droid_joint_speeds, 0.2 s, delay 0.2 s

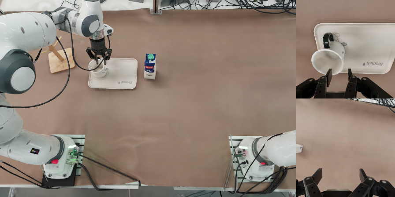R joints 15 2 -8 -86 3 90 -3, 570 -438 482, 1 5 -100, 19 -98 -5, 85. L joints -15 23 -7 -108 -1 111 -21, 486 319 132, -34 9 -94, -2 -100 -8, 39. Camera -52 28 1037, 33 2 -94, 1 -100 -2

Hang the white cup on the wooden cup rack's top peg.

[0.00, 0.00, 0.00, 0.00, 0.00, 0.00, 0.00, 0.01, 0.01, 0.01, -0.01, 0.01, 0.01, -0.01, 0.00, 0.54]
